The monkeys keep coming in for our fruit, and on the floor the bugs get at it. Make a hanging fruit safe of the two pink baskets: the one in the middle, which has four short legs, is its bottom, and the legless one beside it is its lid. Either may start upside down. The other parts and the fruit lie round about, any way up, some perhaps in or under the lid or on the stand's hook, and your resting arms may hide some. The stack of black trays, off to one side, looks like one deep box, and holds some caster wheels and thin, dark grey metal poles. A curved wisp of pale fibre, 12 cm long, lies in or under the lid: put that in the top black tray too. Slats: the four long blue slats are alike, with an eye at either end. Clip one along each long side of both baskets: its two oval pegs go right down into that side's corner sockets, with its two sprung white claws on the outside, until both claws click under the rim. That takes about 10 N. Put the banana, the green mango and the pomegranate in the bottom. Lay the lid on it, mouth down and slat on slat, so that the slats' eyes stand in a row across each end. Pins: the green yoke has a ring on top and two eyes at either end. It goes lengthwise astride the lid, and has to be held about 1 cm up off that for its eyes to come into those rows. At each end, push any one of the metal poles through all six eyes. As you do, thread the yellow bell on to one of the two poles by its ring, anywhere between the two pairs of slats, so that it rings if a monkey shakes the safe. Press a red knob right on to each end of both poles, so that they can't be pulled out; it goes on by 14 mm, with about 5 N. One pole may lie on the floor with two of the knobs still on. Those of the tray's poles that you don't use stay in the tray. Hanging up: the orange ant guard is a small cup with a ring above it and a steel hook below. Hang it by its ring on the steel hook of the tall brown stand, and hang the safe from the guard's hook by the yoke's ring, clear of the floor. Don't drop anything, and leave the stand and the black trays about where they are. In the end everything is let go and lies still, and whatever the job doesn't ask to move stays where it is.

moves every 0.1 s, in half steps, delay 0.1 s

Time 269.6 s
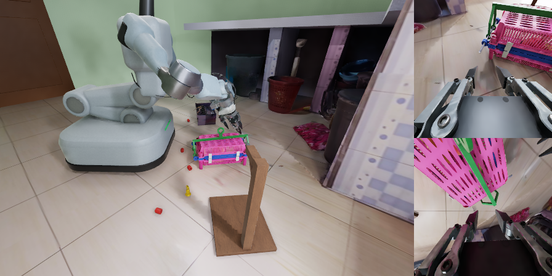C529 R552625489547587515526469591041e475532402 L544647545540562433414501449041e437560625

R474500458534546492500 L437482575486452500500
R472502456536546490500 L433482575486450502500e374470513
R464508446536544492500 L427484577486448504500e376466503
R460512440536544492500 L427484581486446506500
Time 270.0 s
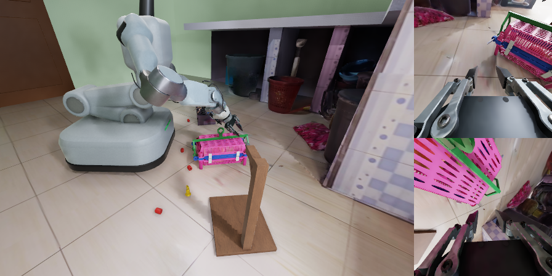C529 R548624479562576518553443563041e458535393 L528644561564555446441490420041e409553630

R457516434536546492500e394520475 L427484581486446506500
R453520434536544494500e392522481 L427484581486444506500
R447522428536546494500 L427486581488444508500
R445520424534548494500 L427488579488444510500
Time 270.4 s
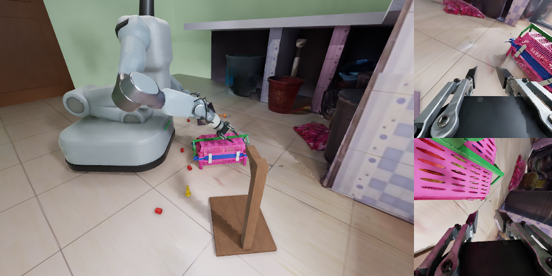C529 R540627466572567516563427525041e438537388 L512642577578554470478478405041e387545627

R433524427534546496500 L433486577488444510500
R429524427534546498500 L433488577490446510500
R417528427534546500500e402494501 L437486577490446512500e424476441
R413526429534546500500e402490505 L437488575490444512500e431480435
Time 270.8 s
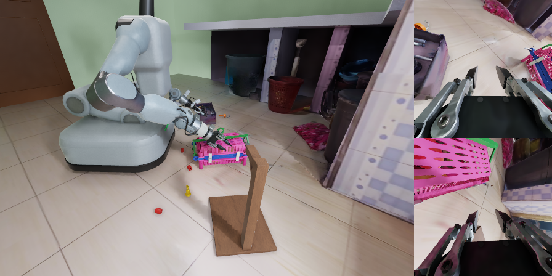C529 R527631450578562506562423484041e420536386 L496642593580560497520469407041e370539619

R399530425536546502500 L439486575492444512500
R395528425534546502500 L439490573492446514500
R385532421534546506500 L443490570492446516500
R381534423534546506500 L445490568492446516500
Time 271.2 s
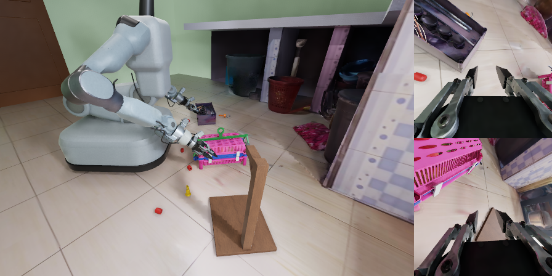C529 R507637435578562496550433445041e403531386 L481642607568570523559467426041e359536606

R383532423532546506500 L453492564494448514500
R381534425532546508500 L454496560494450516500
R387532425530544508500e458454498 L462500554494452514500
R389530427528542508500e462456500 L470502552496454514500
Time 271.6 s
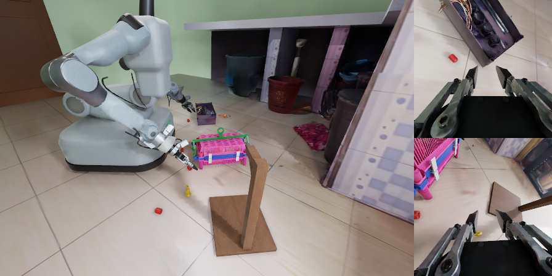C529 R486643422574567487531450419041e395523385 L469643617547579539584473453041e355538596

R393528431528542508500 L476510544498456514500e532550492
R397528433528540510500 L484512540498458512500e542554506
R403526437528538510500 L486522532498460514500
R405526437526538510500 L488526532500460516500
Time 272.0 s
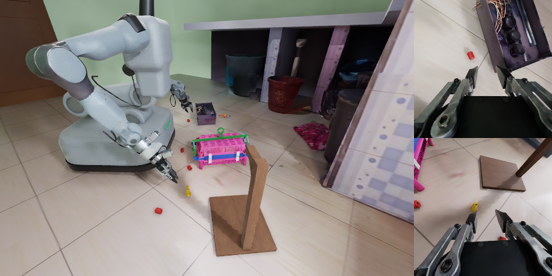C529 R465649408564574481505472404041e390514384 L461646625524585548597482484041e360547592

R407524439524536510500 L494528528500462514500e566562505
R409524439524536510500 L496530526500462514500e568556515
R418526441524534510500e482474504 L494534526498466514500
R424526443522532510500e472482510 L496536524498466514500
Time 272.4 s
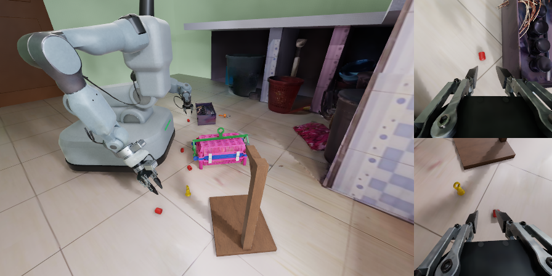C529 R443655395552583481476493403041e389507383 L457654629497587549599495515041e373561591

R460530458512520506500 L492534530500478508500
R494534474504508502500 L500534532502490502500e526510520
R514528488 L490526528e512500528
R512520492 L500514524
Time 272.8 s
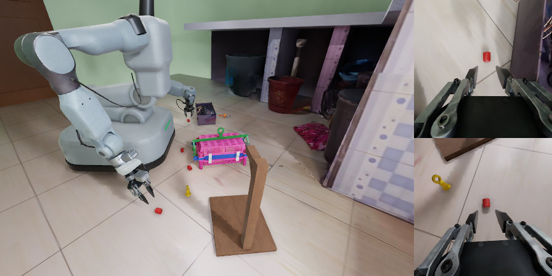C529 R437661388547586482464500407041e385507385 L456662633486587547596500528041e381566591

R506510498 L502506514
R502504500 L504498510
L504494508
L504494510
